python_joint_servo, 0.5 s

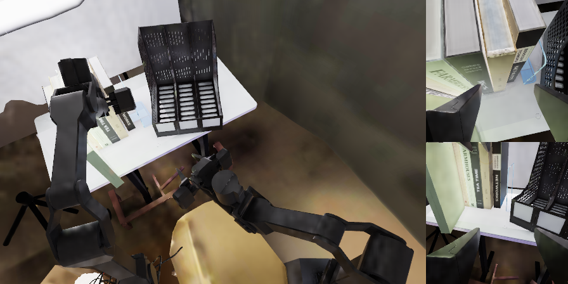R joints 56 98 46 39 11 3, 294 139 157, 68 70 -23, 72 -70 -1, 57. L joints 15 99 94 -47 -3 -4, 440 381 224, 59 22 -78, 35 -94 -1, 54. Camera 1 49 798, 49 3 -87, 1 -100 -2
right.servo_j([0.985, 1.710, 0.800, 0.676, 0.183, 0.047])
right.gripper.move(0.057)
left.servo_j([0.267, 1.729, 1.649, -0.817, -0.060, -0.064])
left.gripper.move(0.054)

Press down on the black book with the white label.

right.servo_j([0.814, 1.504, 0.634, 0.622, 0.058, 0.017])
right.gripper.move(0.056)
left.servo_j([0.267, 1.728, 1.647, -0.816, -0.060, -0.064])
left.gripper.move(0.055)
